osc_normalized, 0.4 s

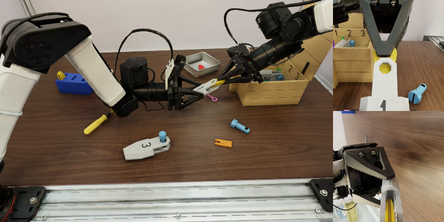R 280 -141 130, 1 83 -56, -1 -56 -83, 8. L 280 -74 91, -1 -100 -2, -100 1 0, 43. Camera -215 10 454, 75 1 -66, -1 -100 -3

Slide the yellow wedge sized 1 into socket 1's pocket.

[0.000, 0.000, 0.000, 0.000, 0.000, 0.000, 0.48, -0.003, 0.000, -0.004, 0.000, 0.000, 0.000, 1.00]
